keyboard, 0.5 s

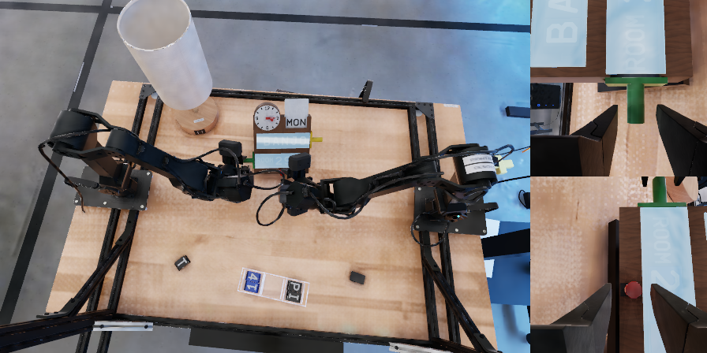R 61 836 301, -52 61 60, -1 -71 71, 27. L -61 830 339, 42 63 65, 1 71 -70, 29. Camera 905, 0 94 34, 100 0 0

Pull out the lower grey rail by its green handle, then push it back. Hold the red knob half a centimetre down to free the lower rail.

R> a4 f7 w7 x4 L> d4 f7 w6 x1
